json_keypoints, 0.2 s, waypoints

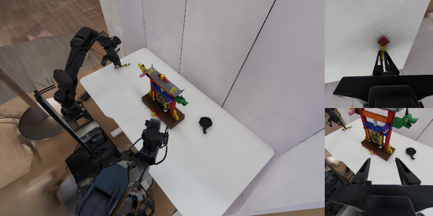R 260 -177 213, 73 56 -39, 61 -80 -1, 69. L 440 496 17, 28 -2 -96, 34 94 8, 9. Camera 30 -471 900, 37 43 -82, 76 -65 0
{"right": {"points": [172.6, -244.5, 260.5, 233.0, -141.9, 213.4, 287.1, -212.9, 212.8]}, "left": {"points": [405.9, 498.8, 131.9, 444.7, 509.9, 17.9, 434.7, 482.5, 15.6]}}

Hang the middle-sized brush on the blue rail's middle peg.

{"right": {"points": [173.0, -247.3, 261.5, 233.6, -144.5, 214.9, 287.9, -215.9, 214.4]}, "left": {"points": [382.2, 465.2, 160.3, 424.7, 482.1, 48.9, 415.7, 464.7, 44.6]}}
